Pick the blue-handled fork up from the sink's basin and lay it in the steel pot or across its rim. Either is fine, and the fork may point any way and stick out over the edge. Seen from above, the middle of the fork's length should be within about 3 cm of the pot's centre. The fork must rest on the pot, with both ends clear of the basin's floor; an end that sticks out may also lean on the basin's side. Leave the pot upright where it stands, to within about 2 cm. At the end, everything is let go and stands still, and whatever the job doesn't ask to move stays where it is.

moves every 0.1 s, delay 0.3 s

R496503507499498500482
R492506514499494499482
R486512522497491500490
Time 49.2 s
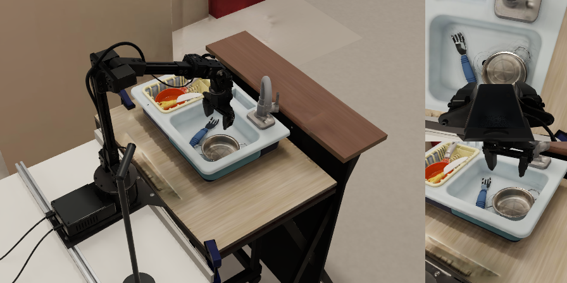C544 R508730504506600506431500572056

R482517527496489501500
R483516525497489501500
R488517521498491500500
R492516518499492499500
R492515515499493499500
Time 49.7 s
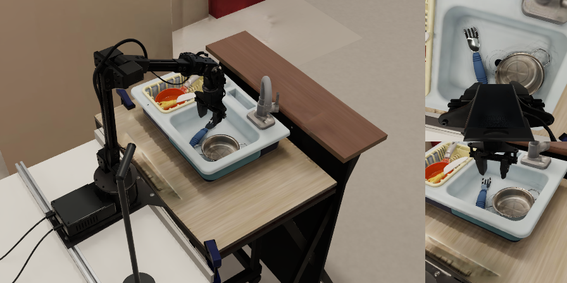C544 R501736512500600500423500564040

R494512513499494499500
R495510510499494499500
R497506508500496498500
R499506505501496498500
R500507504501496498500
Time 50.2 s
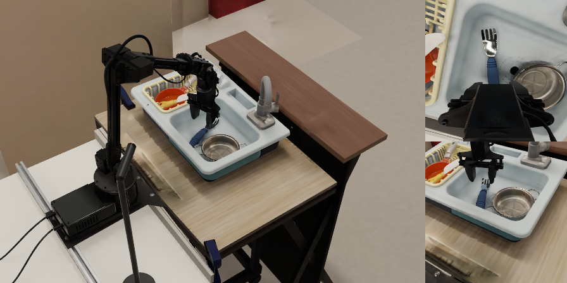C544 R497743518499600495418502557040

R500508503500496499500
R499508502500496499500
R499508503501495499500
R499506503501495499500
R500504502501496499500
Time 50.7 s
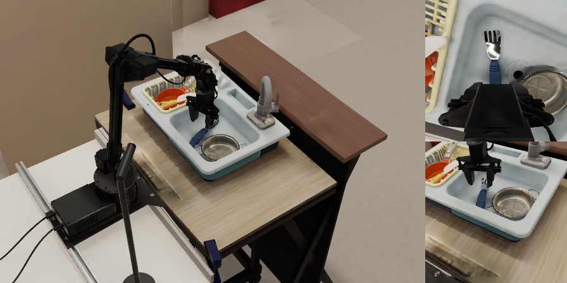C544 R497746519499600494417503556040

R500501503501497498500
R500500503501497498500
R500500502502497498500
R499501501501497499500
R500500502501497499500
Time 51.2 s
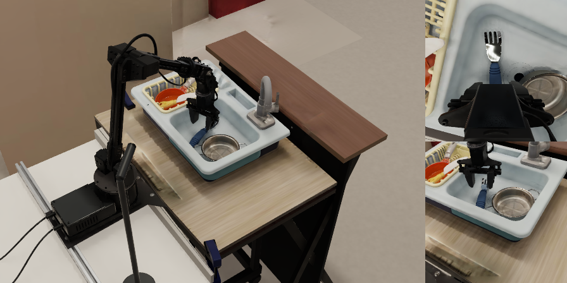C544 R497747520499600494417503555040

R500500502502497499500
R499501501501497499500
R499500501501497499500
R500500502501498499500
R500509502501498499500
R500516502501497499500
R500517503501497499500
R499510503501497499500
R499508502502497499500
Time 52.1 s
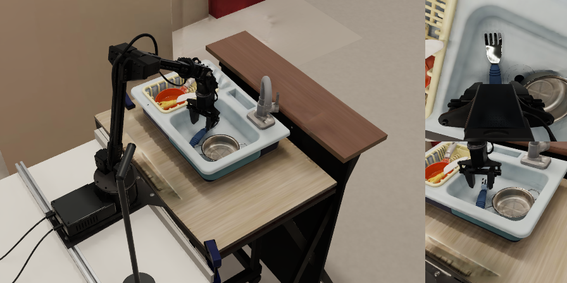C544 R498750520500600494416503555040

R499508502502498499500
R498509501
R498510501
R499509501501497499500
R498508501501497499500
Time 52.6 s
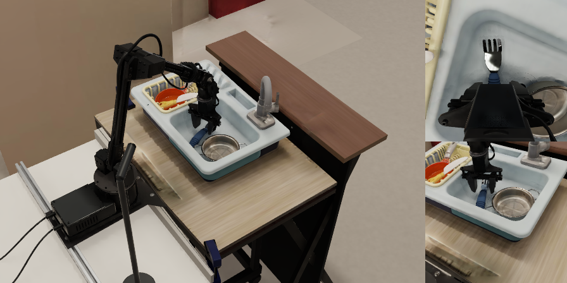C544 R498754521501600495416504555040

R498507501501497499500
R499504501501497499461
R499502501501498499461
R499501502502498499476
R499501502502498499481
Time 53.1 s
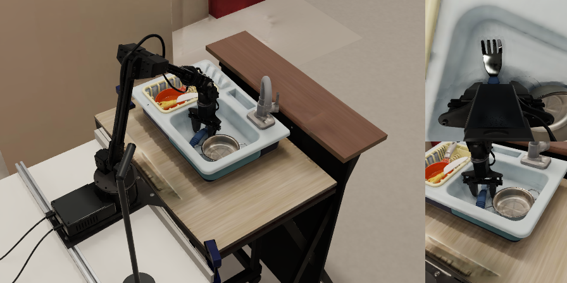C544 R498757521501600495416504555026

R499501502501497499481
R499501502501497499481
R499500501502497499490
R499500501502498499490
R499500502502498499490
R499501502501497499490
R499500502502497499490
R499501502502498499490
R499500502502498499490
R499501502501497499490
R499500502502497499490
R499500501502498499490
R499500502502498499490
R499501502501497499490
R499500502502497499490
R499492502502498499490
R499483502502498499490
R502470497502497499490
R506458493502497498490
R514468483503498497490
